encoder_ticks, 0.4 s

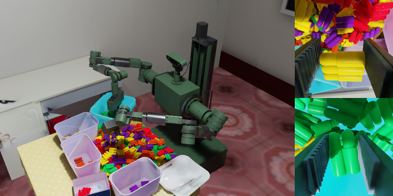R joints 14 69 12 -112 -71 -100 -28, 444 -175 81, 0 0 -100, -84 -55 0, 29. L joints -38 72 28 -74 33 -64 49, 611 71 172, 7 -49 -87, 100 1 8, 42. Torso joints 208. Base. Camera 1170 1265 1306, -46 -68 -56, -83 56 0
2206,2838,2187,772,1235,905,1724,29,1617,2869,2368,1201,2425,1323,2604,42,208,0,0,2048

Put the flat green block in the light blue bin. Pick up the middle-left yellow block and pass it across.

2197,2838,2179,764,1224,913,1728,42,1617,2869,2368,1201,2425,1323,2604,29,208,0,0,2048
